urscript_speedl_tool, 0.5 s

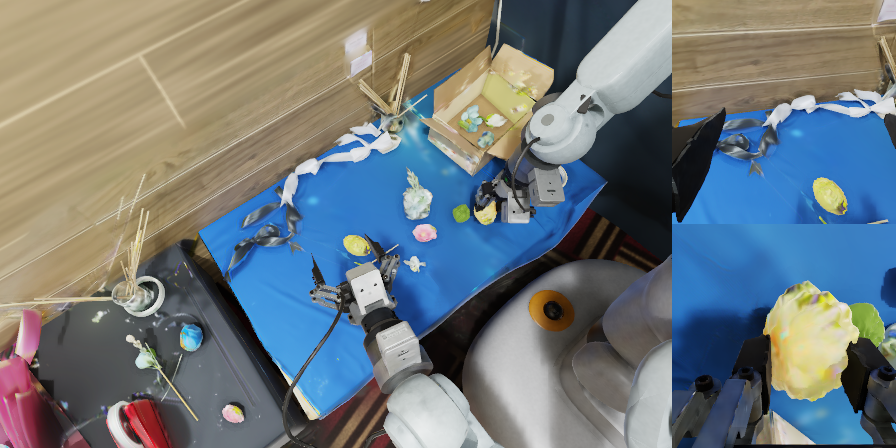R 281 817 416, -13 99 4, -99 -13 -3, 34. L -36 620 261, -38 27 88, 92 1 39, 92. Camera 897, -6 90 44, 100 6 0

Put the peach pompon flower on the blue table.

speedl(in_tool([0.018, -0.003, 0.053, 0.00, 0.00, 0.01]), a=5) # right
rq_move(255) # right
speedl(in_tool([0.000, 0.000, 0.000, 0.00, 0.00, 0.00]), a=5) # left
rq_move(0) # left
